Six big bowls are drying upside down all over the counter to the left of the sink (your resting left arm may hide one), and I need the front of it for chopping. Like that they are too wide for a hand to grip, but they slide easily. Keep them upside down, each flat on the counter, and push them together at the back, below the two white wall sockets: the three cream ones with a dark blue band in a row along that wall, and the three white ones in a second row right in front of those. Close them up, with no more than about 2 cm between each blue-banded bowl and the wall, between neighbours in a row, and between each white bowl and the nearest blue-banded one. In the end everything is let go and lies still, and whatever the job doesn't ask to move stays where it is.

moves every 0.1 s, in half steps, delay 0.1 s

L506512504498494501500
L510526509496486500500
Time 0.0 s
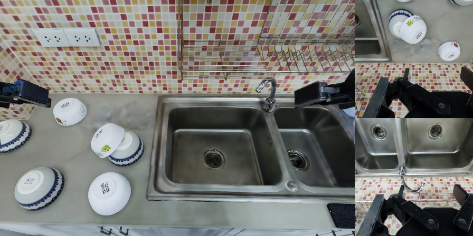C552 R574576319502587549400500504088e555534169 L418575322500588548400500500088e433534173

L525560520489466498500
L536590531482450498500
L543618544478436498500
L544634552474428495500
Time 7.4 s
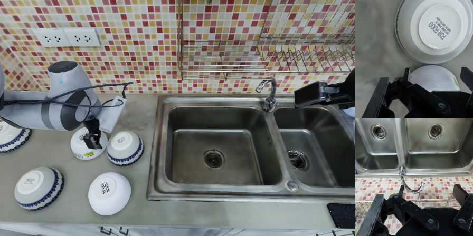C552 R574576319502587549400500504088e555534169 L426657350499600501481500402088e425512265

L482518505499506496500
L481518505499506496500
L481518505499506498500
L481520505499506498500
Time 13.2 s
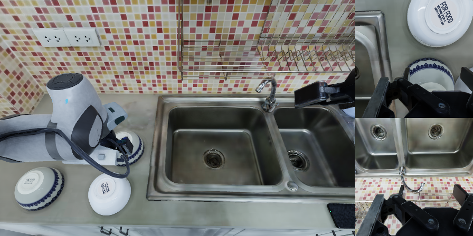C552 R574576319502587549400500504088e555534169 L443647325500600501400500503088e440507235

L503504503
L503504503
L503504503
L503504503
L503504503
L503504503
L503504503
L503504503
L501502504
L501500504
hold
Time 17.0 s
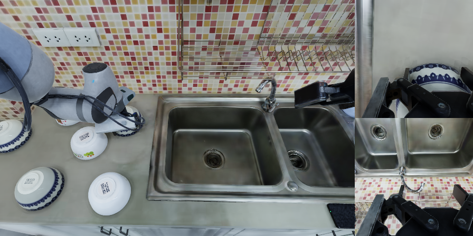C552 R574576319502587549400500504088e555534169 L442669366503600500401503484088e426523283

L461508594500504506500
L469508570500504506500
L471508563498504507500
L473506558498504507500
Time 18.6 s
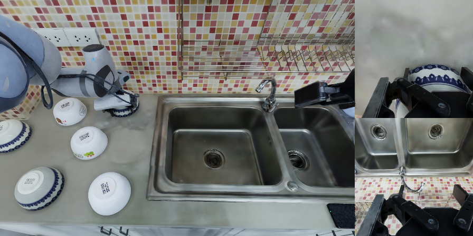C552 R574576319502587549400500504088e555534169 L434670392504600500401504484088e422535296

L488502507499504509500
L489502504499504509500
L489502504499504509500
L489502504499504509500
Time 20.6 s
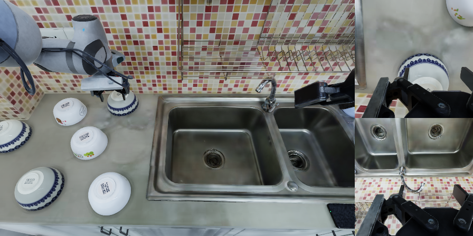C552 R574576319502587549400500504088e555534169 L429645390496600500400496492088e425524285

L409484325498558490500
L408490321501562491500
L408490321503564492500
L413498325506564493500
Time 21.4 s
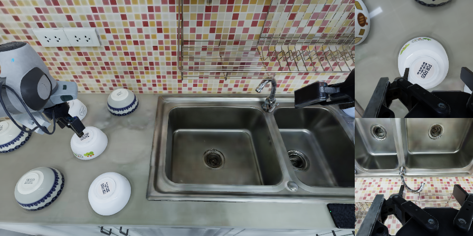C552 R574576319502587549400500504088e555534169 L398646348499600496413501548088e424510259

L477514430507524497500
L494506457509516496500
L503496473509510496500
L505492481509506496500
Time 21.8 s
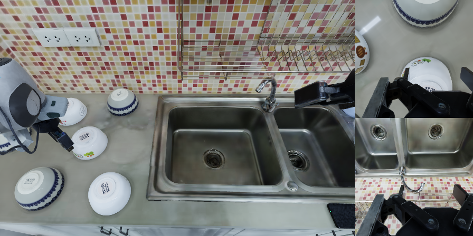C552 R574576319502587549400500504088e555534169 L394649340498600496419501558088e424509256

L504488481507504497500
L504488481507502497500
L504488481507502497500
L504490481507502497500
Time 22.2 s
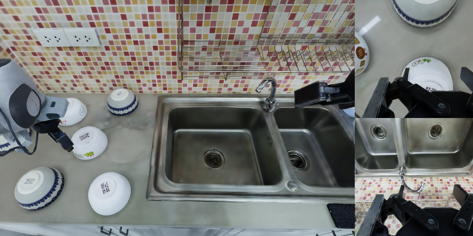C552 R574576319502587549400500504088e555534169 L394649339499600497419501559088e424509255

L504492483
L504496488
L503500497
L503502503
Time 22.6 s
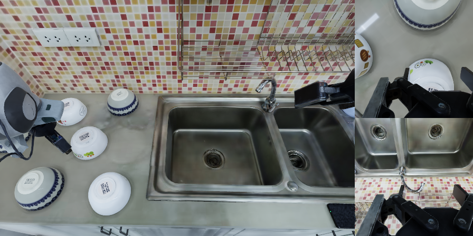C552 R574576319502587549400500504088e555534169 L394648337499600500420499560088e426508252

L503504507
L501504508
L498504507
L498504507
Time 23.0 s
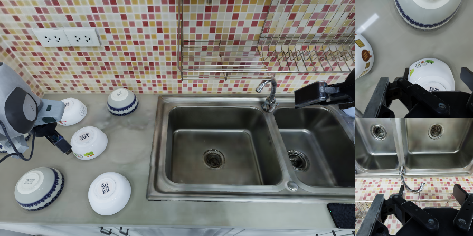C552 R574576319502587549400500504088e555534169 L394647337499600500420499560088e427508251

L498504505
L498504507
L498504507
L498504507
L498504507
L498504505
L499504503
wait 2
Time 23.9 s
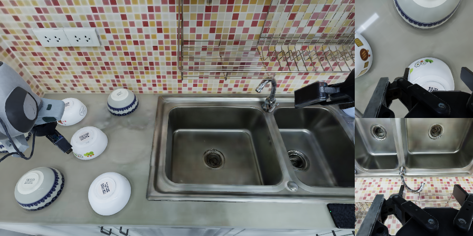C552 R574576319502587549400500504088e555534169 L394648337500600500420500560088e426508252

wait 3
L499528498
L497556499
L497584497
L496604495
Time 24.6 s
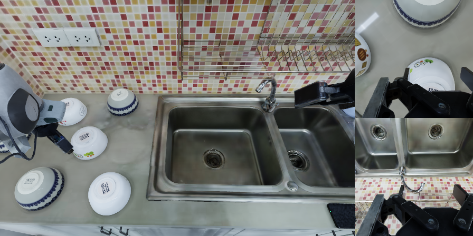C552 R574576319502587549400500504088e555534169 L394651338500600501420500560088e424509255

L496612491
L496610491
L501576497
L507542508
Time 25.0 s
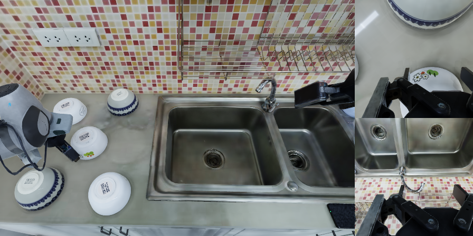C552 R574576319502587549400500504088e555534169 L394666337502600501420501560088e417513265

L521514526
L530498540
L549494550
L563496553
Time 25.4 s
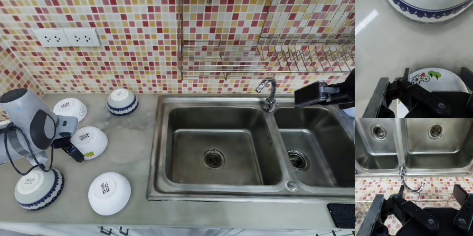C552 R574576319502587549400500504088e555534169 L396670341502600501420501560088e415516270

L575500555
L577504554495500504500
L558504540495500504500
L550504534495500504500
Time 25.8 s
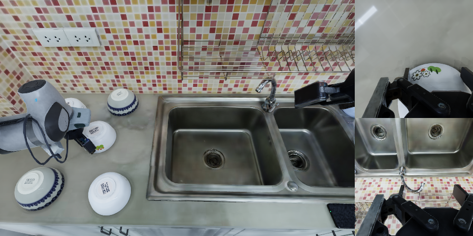C552 R574576319502587549400500504088e555534169 L405669349502600502420500560088e418517273

L542504527495500504500
L539504524495500504500
L538502520495500504500
L533502519495500504500
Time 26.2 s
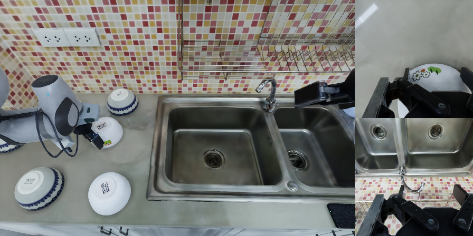C552 R574576319502587549400500504088e555534169 L411670354502600502420501560088e419519276

L528502517496500506500
L523502515496500506500
L520502514496500506500
L518502512496500506500
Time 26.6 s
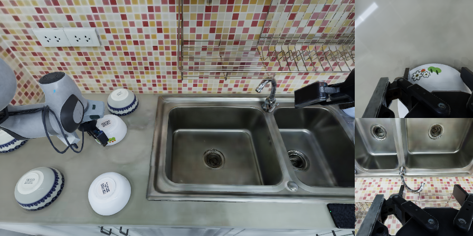C552 R574576319502587549400500504088e555534169 L415670357503600502420501560088e420520278

L516502509496500506500
L515502505496500506500
L514502503494500507500
L511502500494500507500
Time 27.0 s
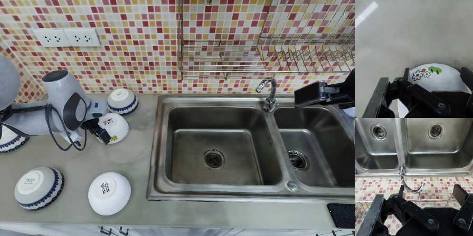C552 R574576319502587549400500504088e555534169 L416670359503600502420501560088e420520279

L508502499496500506500
L506502498496500506500
L505502496496500506500
L505502496496500506500
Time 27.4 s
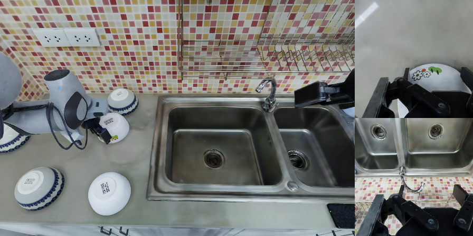C552 R574576319502587549400500504088e555534169 L417670359502600501420501560088e420520279

L506502498
L504502499
hold
hold
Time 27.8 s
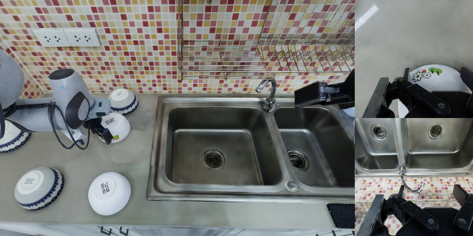C552 R574576319502587549400500504088e555534169 L418670359500600500420500560088e421520279

hold
hold
hold
hold
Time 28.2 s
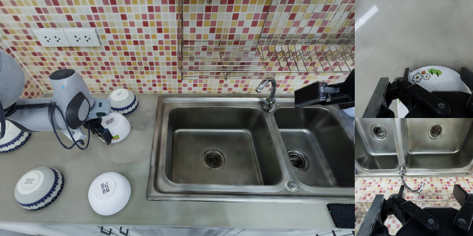C552 R574576319502587549400500504088e555534169 L417670359500600500420500560088e421520279

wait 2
L496468495
L494438490
L490398485
L490362478
L483350489503496497500
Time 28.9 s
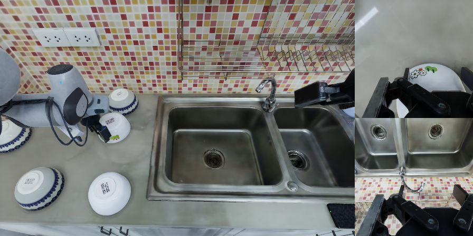C552 R574576319502587549400500504088e555534169 L416665359499600499420500559088e422518276

L480352499504492494500
L457388534506478493500
L437426565507466491500
L416466599508452488500
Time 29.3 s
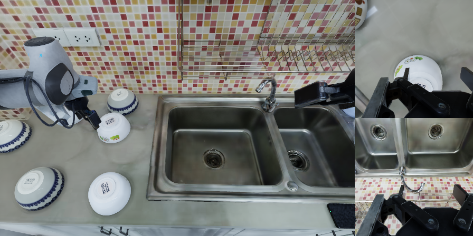C552 R574576319502587549400500504088e555534169 L411645362497600500416497554088e425513266

L401492622508442488500
L397510638509438486500
L397520649509436486500
L397520655510436488500
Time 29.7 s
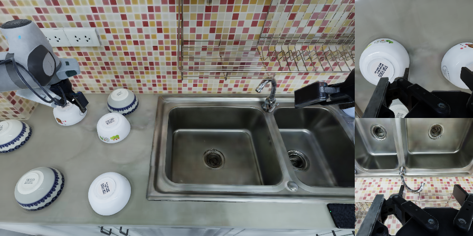C552 R574576319502587549400500504088e555534169 L394640377497600505404495528088e420517273

L397516655510436488500
L400518657511438489500
L403524653511438489500
L416532639512446491500
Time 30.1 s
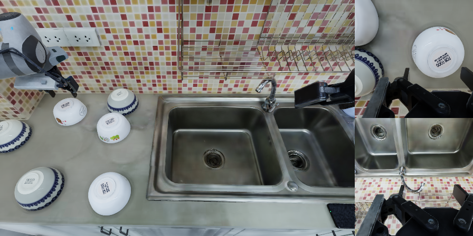C552 R574576319502587549400500504088e555534169 L376642397495600509400496495088e413529287

L432540625512454491500
L456538598510468492500
L476530576507478491500
L493514550505486492500
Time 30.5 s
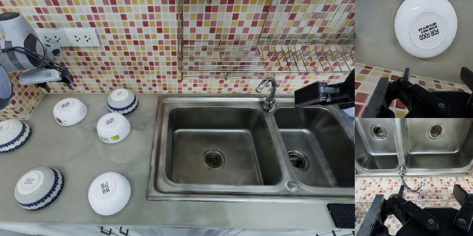C552 R574576319502587549400500504088e555534169 L364647411493599511404496473088e408542298

L505502541505492492500
L500500500500500500500
hold
L507496495
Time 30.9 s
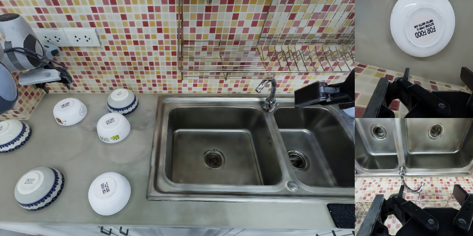C552 R574576319502587549400500504088e555534169 L362648411492599509404495471088e407544299

L507496495
L507496495e504490494
L507496480504500500500
L508494465509498501500
L513492491524498501500
L520488518537496501500
L522488530536496499500
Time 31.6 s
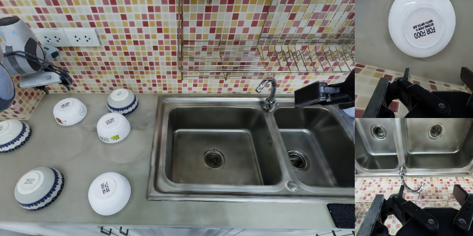C552 R574576319502587549400500504088e555534169 L361649412490598515405495471088e408543298

L527490530529496497500
L524490517519498495500
L517490506512498493500
L513488499508498493500
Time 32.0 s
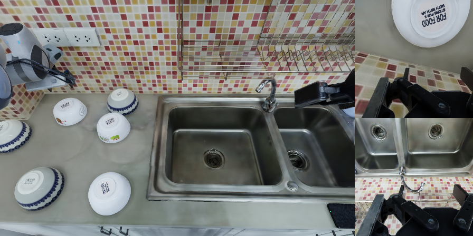C552 R574576319502587549400500504088e555534169 L363649416488596527405496470088e408541297

L511488496508498493500
L511488496508498493500
L511488496508498493500
L510490494504498494500
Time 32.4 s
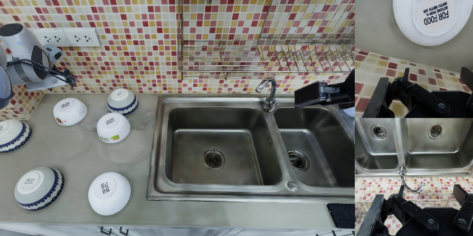C552 R574576319502587549400500504088e555534169 L364649417488595528405497469088e408541297

L506492493
L502494495
hold
hold
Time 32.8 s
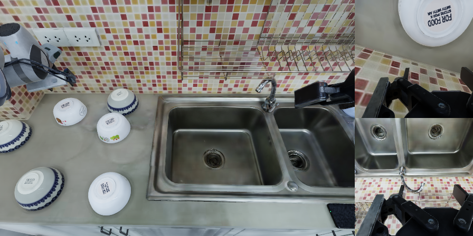C552 R574576319502587549400500504088e555534169 L365648416490595529405500467088e409539296

L498504501
L499504503
L500502504
L500502504
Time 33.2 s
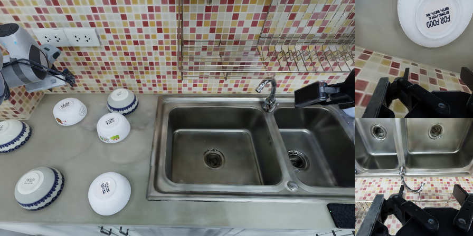C552 R574576319502587549400500504088e555534169 L365648415490595529405500468088e408539296

L500502504
L500502504
L498502505
L498502505
L498502505
L498502505
L498502505
L498502505
L498502505
L498502505
L498528505
L499554503
L499576503
L500588504
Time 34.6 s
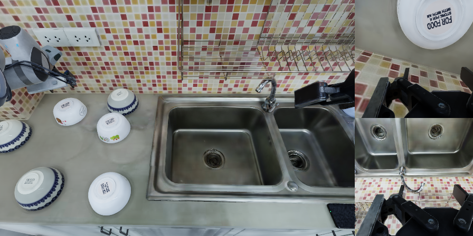C552 R574576319502587549400500504088e555534169 L365651416490595529405500468088e408541297

L499590503
L498586505
L502558495500500500500
L505530485497500499500
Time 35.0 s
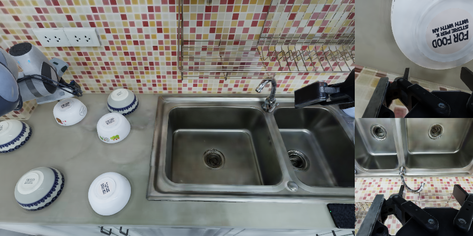C552 R574576319502587549400500504088e555534169 L365665415490595529405500468088e407547300

L512508470495500498500
L520494456490500497500
L536494437485500495500
L552492418480500493500
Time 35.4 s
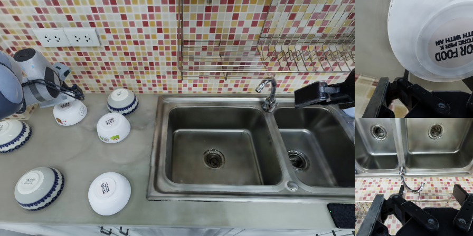C552 R574576319502587549400500504088e555534169 L366669414491596528405500468088e406548301

L568486403477500492500
L578482395476500492500
L562480412481500495500
L559480415481498495500
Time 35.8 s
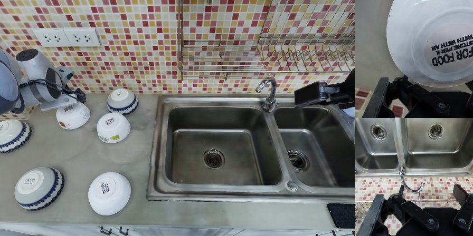C552 R574576319502587549400500504088e555534169 L372670406494598520405501470088e408544299

L553482420481496495500
L552484422481494495500
L539484436486492497500
L536484439486492497500
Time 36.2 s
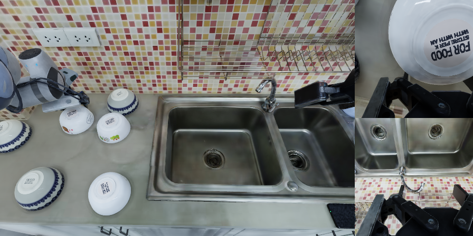C552 R574576319502587549400500504088e555534169 L379669399497599514404501472088e410540297

L531484441487492499500
L528486440487494499500
L525484443489494498500
L524484446489494498500
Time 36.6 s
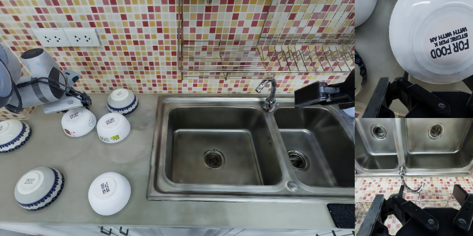C552 R574576319502587549400500504088e555534169 L382669395498599510404501472088e412538296

L521484449489492500500
L523484448489492500500
L523484448489492500500
L520484452491494499500
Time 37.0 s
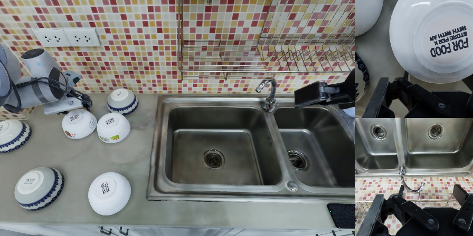C552 R574576319502587549400500504088e555534169 L383669393499600508404501471088e412537295

L517484455491494499500
L513484461492494501500
L512484463494494500500
L512484465494494500500
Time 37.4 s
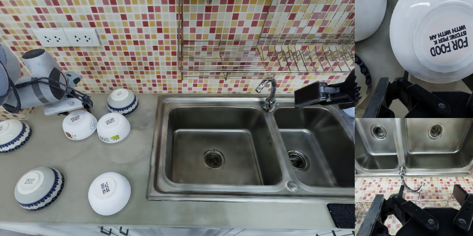C552 R574576319502587549400500504088e555534169 L384669391499600507404501471088e413536295

L512484465494492500500
L509484469494494500500
L506488476
L499492487
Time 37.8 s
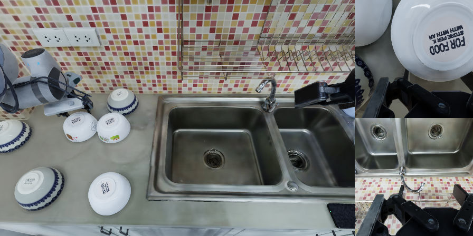C552 R574576319502587549400500504088e555534169 L386668388500600505405501469088e413534293

L496500495
L496504500
L495506504
L496506506
